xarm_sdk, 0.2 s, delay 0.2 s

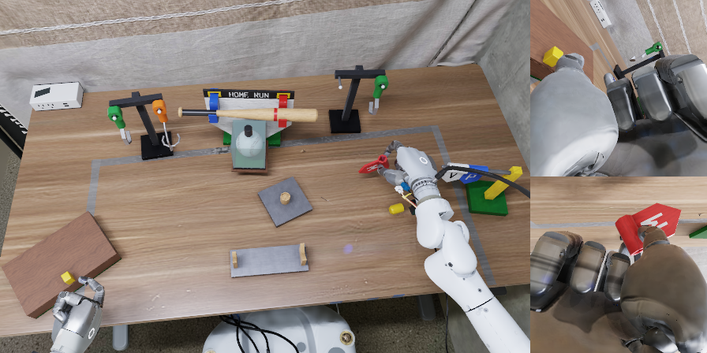R 614 -311 100, 46 22 -86, -76 59 -26, 20, tips -47 -145 238, -45 -173 238, -21 -138 141, 0 -139 138, 20 -145 131. L 371 458 137, 84 51 -16, 53 -83 15, 37, tips -54 137 236, -52 183 236, -21 140 139, 0 142 135, 20 148 127. Camera 115 69 1030, 47 -6 -88, -13 -99 0
right.set_servo_cartesian([614.0, -310.9, 100.2, -163.1, 26.0, -120.1])
right.set_gripper_position(181)
right.move_thumb(-47.4, -144.9, 237.7)
right.move_index(-45.0, -173.3, 237.8)
right.move_middle(-20.6, -137.7, 140.9)
right.move_ring(0.3, -139.1, 137.9)
right.move_little(20.0, -145.0, 130.7)
left.set_servo_cartesian([371.5, 458.3, 137.4, 136.8, -77.1, 75.1])
left.set_gripper_position(336)
left.move_thumb(-53.9, 137.4, 235.9)
left.move_index(-51.7, 183.2, 236.0)
left.move_middle(-20.5, 139.9, 139.5)
left.move_ring(0.3, 141.7, 135.5)
left.move_little(19.5, 147.8, 127.1)

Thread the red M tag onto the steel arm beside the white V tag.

right.set_servo_cartesian([585.7, -341.1, 127.5, -144.1, -5.6, -123.8])
right.set_gripper_position(0)
left.set_servo_cartesian([371.5, 458.1, 137.4, 136.8, -77.1, 75.1])
left.set_gripper_position(358)
left.move_thumb(-53.8, 137.7, 235.8)
left.move_index(-51.6, 182.9, 235.9)
left.move_middle(-20.6, 140.0, 139.4)
